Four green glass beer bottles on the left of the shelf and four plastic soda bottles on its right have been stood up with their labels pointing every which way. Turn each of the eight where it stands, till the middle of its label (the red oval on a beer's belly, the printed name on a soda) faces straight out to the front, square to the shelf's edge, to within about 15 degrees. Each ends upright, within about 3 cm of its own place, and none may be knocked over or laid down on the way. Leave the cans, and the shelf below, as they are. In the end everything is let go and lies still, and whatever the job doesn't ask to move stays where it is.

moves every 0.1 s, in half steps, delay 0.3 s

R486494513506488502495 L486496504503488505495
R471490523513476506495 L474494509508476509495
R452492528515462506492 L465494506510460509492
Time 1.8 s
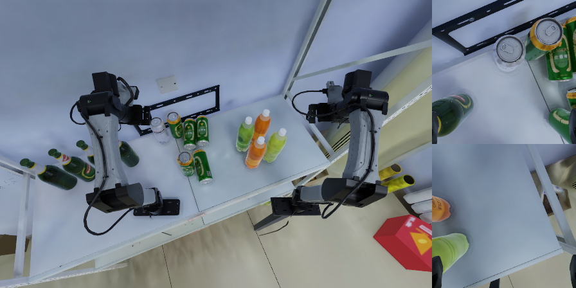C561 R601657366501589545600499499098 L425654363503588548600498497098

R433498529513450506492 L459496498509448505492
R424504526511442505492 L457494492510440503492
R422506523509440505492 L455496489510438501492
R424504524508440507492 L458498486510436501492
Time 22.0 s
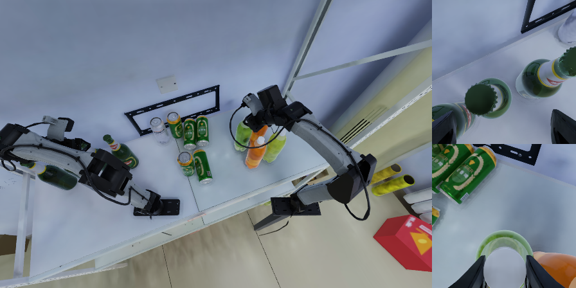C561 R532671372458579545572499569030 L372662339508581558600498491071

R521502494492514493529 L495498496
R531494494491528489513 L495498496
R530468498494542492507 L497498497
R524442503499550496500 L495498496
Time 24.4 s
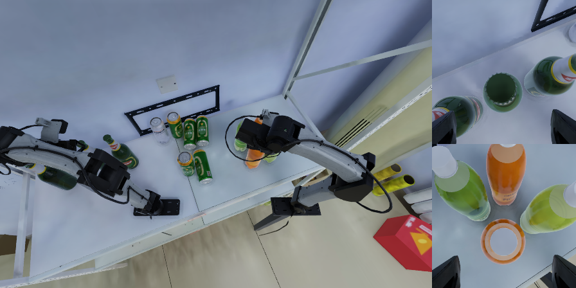C561 R545662344512582556598498482071 L369662337504581559600499495071

R494502498
R497502497
R497502497
R497502497
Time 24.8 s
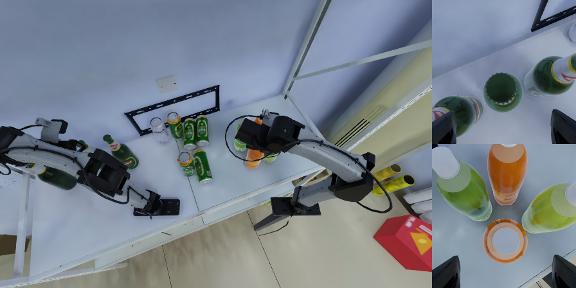C561 R544662344511582556598499482071 L369662337504581559600499495071

R497502497
R497502497
R497502495
R499504496
R502504494
R503502497
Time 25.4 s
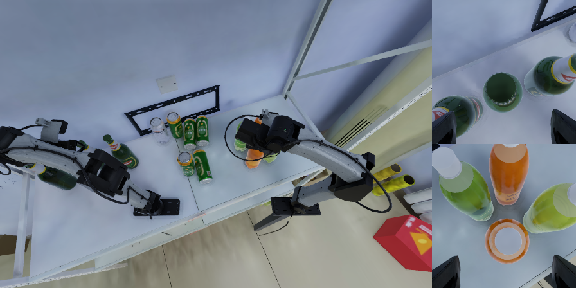C561 R543662345511582556598500482071 L369662337504581559600499495071

R503502497
R505502497
R499508504501506504500 L490504507501500504500
R492514512502510509500 L481508515504500509500
R495532517502518509495 L476522526504502509495
R502548521500524506495 L477536535504504507495
R511554528502530501492 L487546536503506505492
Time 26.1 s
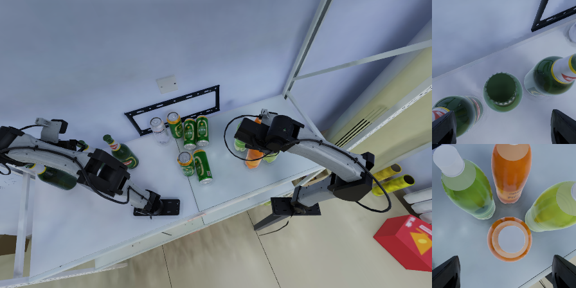C561 R543662345509583556598501482071 L368662337503581559600499495071

R513552535504532499492 L495548538501508502492
R511544526501526498492 L502540530501508502492
R510536515499518498492 L503532524500506500492
R514518502497508495492 L507520512498504499492
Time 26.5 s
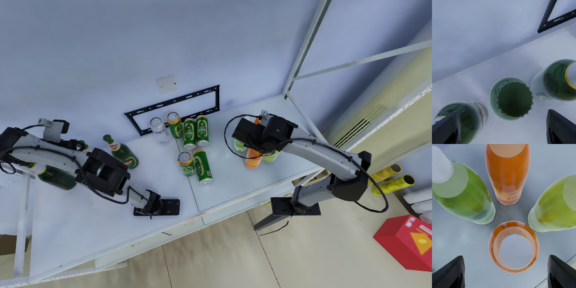C561 R543668348513583554596503472062 L366667341502580559600501495063

R521510494496502491492 L513512504499504498492
R519508493496502491492 L512510501499504498492
R519508493496502491492 L510510503499504498492
R516508496496500493492 L507510504498504499492
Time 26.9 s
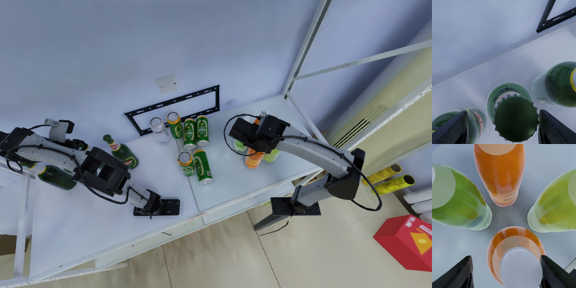C561 R543672350517583553593503465050 L366671343504581559600500493052

R513508498498500493492 L503508505500502500492
R501506502499490498492 L489510503498492506492
R490504505502480501492 L474510503497480512492
R486506504499466502492 L472508504497466512492
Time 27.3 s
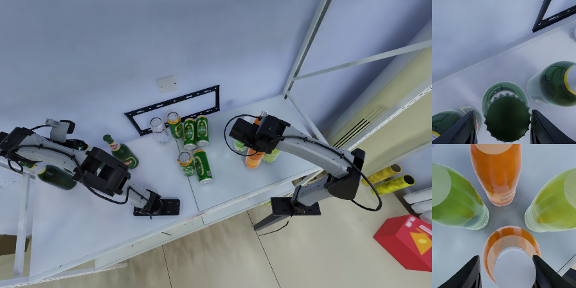C561 R544672349519583552593501465038 L368671343506581559600498492040

R481506501496454505492 L470504504496454513492
R479506500496444505492 L468504501496446513495
R478504498496440505495 L470502497497442512495
R477504493496436505506 L468502495499438512506
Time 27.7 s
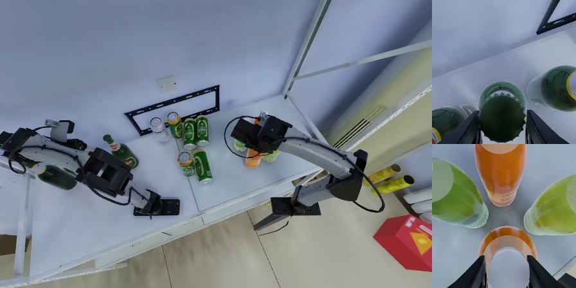C561 R544673349515583554596499473031 L367671343501581559600497502035

R478504491498434506500 L469500493499438512500
R478502489499432504500 L471498492499436512500
R480502490499432504500 L472498490497436510500
R478502489499432504500 L474498490499436510500
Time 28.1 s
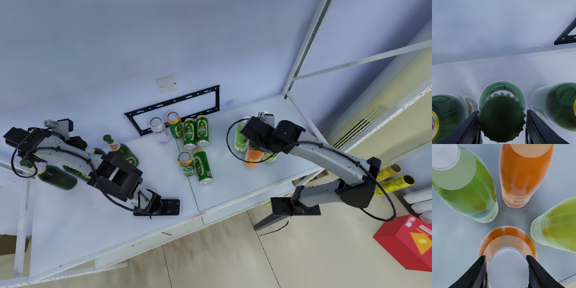C561 R544673350501583555600500498030 L367671343486581557596498527035

R480500490501432504500 L474498488499434512500
R476500489501430504500 L475496485499434512500
R476498489503430505500 L476496483499434512500
R475498486503428505500 L476496483500434513500
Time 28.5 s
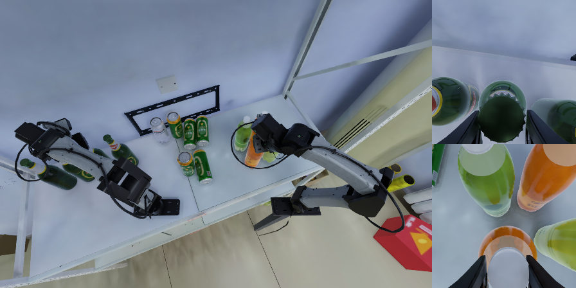C561 R543673349485584553596501527030 L366671343471581550585498552035

R475498485504428507500 L476496481500434513500
R479500477501428504500 L482500476497434510500
R485504473499428504500 L489504474494434507500
R489508468495428503500 L494508469492434506500
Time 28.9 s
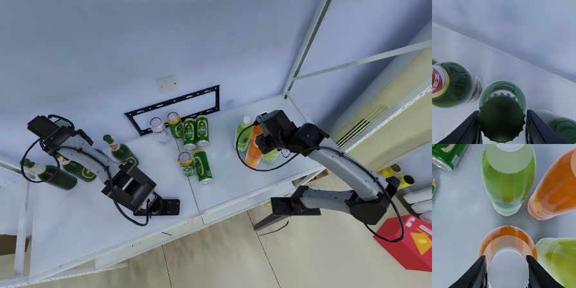C561 R543673349471584547586500552030 L367671343459582540568498573035

R492510462493430502500 L499510466489434503500
R492508462493430502500 L498510464489434503500
R491508466493432502500 L497508466489434503500
R492508469493432502500 L499508466488436505500
